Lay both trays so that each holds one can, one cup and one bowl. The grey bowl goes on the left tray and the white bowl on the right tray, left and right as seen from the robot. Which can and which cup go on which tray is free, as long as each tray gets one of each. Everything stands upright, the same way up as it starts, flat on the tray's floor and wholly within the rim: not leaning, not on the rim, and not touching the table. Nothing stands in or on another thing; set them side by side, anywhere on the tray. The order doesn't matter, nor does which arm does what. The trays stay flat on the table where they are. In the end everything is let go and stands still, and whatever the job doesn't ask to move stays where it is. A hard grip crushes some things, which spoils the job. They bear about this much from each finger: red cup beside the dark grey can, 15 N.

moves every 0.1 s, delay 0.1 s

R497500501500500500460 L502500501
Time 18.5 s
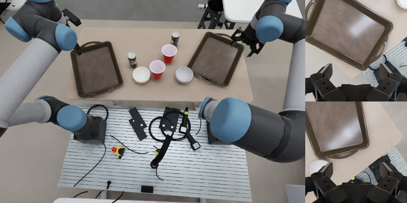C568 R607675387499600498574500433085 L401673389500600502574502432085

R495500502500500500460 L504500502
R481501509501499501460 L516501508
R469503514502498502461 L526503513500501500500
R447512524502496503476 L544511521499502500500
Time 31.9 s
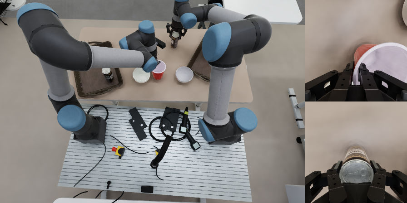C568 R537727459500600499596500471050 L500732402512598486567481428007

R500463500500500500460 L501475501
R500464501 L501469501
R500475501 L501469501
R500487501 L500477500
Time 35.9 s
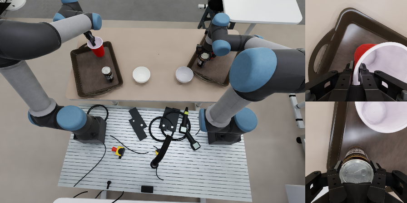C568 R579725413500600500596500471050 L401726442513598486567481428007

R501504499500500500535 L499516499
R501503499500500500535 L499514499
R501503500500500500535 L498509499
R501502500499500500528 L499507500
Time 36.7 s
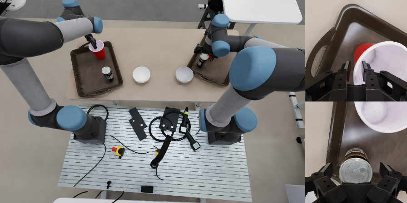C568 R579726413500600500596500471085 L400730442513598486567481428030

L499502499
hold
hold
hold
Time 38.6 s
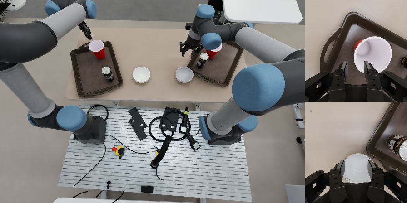C568 R543711407490599496599510504031 L398710444513598486567481428030

R419520483500479507500
R420520483500479507500
R423520484499480507500
R426520484499481506500
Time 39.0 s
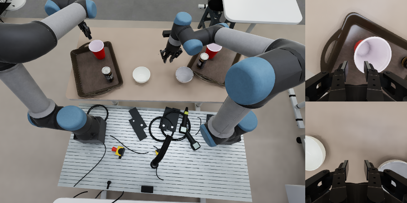C568 R514719402483598492594519529030 L398709444513598486567481428030

R441517487500484505500
R453514489500487504500
R473508494500493503500
R484504496500496502500
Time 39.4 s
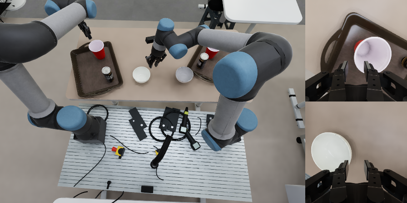C568 R496725399479597489586524545030 L398709444513598486567481428030

R494501498
R496501498
R497500499
R498499499
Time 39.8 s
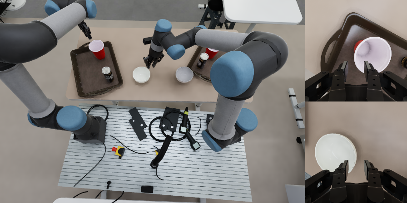C568 R495725399479597489586524545030 L398709444513598486567481428030

R498499499
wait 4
R498505500
R497510501
R495519500
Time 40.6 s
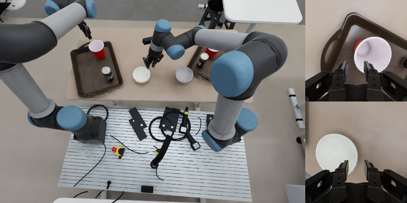C568 R494726399478597489586524546030 L398709444513598486567481428030

R495525499
R495528497
R495527496
R496521496
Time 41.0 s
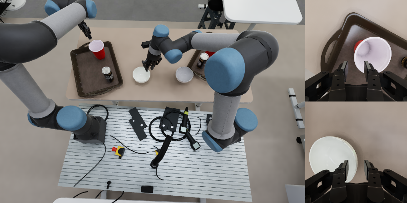C568 R492735398478597489585524546030 L398709444513598486567481428030

R497517497
R499511498
R500508498
R501504498499500499470
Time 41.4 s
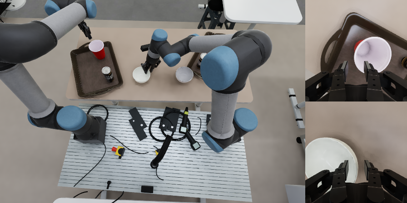C568 R491739398478597489585524546030 L398709444513598486567481428030

R501502498499500499470
R501501499499500499471
R501500499500500500486
R501496500500501500494
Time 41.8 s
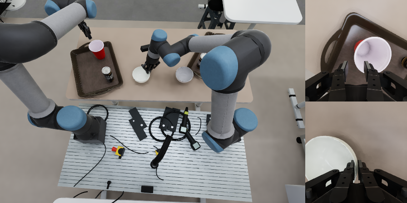C568 R491740398479597488586524546006 L398709444513598486567481428030

R501491500500501500494
R501476500500500500494
R501464500
R500466501
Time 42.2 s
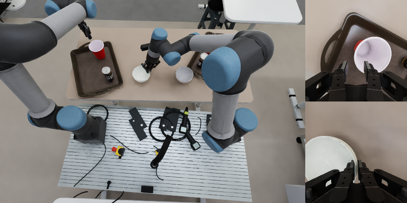C568 R491733397479597488586524546006 L398709444513598486567481428030

R500476501
R500489501
R500493501
R500497501
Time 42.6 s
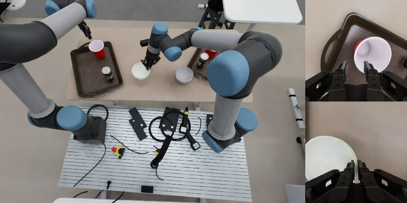C568 R491728397479597488586524546006 L398709444513598486567481428030

R500497501
R500497501
R500497501
R500498501
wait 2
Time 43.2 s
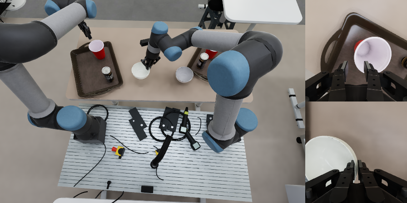C568 R491727397479597489586524546006 L398709444513598486567481428030

R503497500 L501500499
R506494501 L502500499
R520479503 L509500498
R532467504 L514501497
R553450506 L526501493499500499500
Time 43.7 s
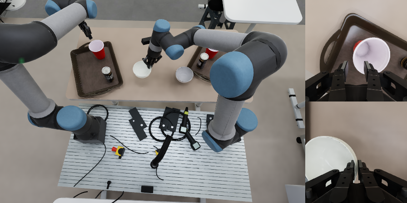C568 R497721398479597489586524546006 L400709444513598486567481428030

R565442508 L534501491
R578441510 L547501488
R581446510 L553501486499500499500
R583463510 L558502485
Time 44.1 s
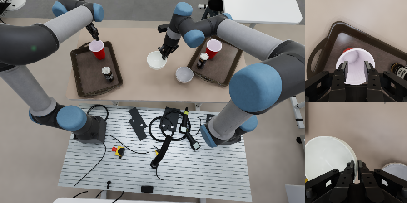C568 R523700401478597489586524546006 L415709440514598485567480428030

R582475510 L559502485498500498500
R583491510 L560504484
R583497510 L560505484
R583502510 L560507484499500499500
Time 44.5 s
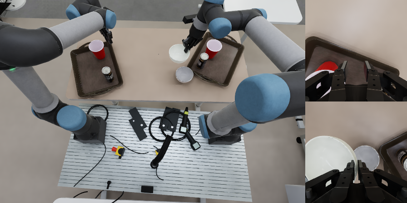C568 R553693403478597489585524546006 L437710433515597484566478429030

R582501510 L560508485498500498500
R582502509 L560510484
R582503509 L560512484
R582514509 L560513484498500499500
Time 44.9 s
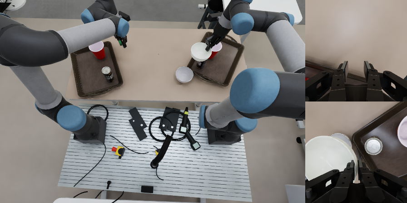C568 R583693406478597489586524546006 L458712427517597483566476429030

R582523509 L560513484
R573542508 L560513484
R564554508 L560513484498500499500
R544565505 L560513485
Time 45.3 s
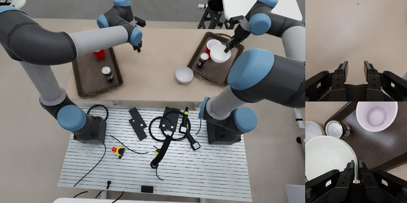C568 R610705408479597489586524546006 L480716421518596481566474429030

R530566503 L561513485498500499500
R512559500 L561512485498500499500
R506550499 L561513485
R501536498 L560513485498500499500
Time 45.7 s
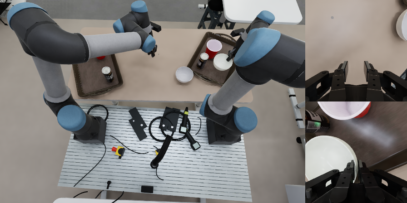C568 R618726409479597489586524546006 L502719415520596479565471430030

R501528498 L560513485
R500522499 L559512485498500499500
R500520499 L558513485
R500516498 L550512487498500499500
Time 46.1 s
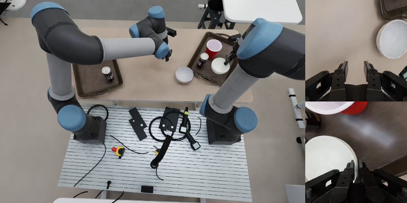C568 R618734409479597489586524546006 L523722409521595477565469431030

R500513498 L544512488
R500509498 L531510492
R500507499 L524509493499501499500
R500504498499500500524 L513507497
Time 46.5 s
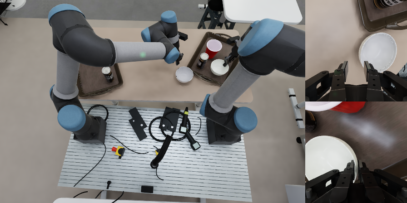C568 R618737409479597489586524546006 L536725405522595476565468431030

R500503498499500500524 L508506498
R500503498499500500524 L502505499
R500502499500500500514 L501504499
L500504499
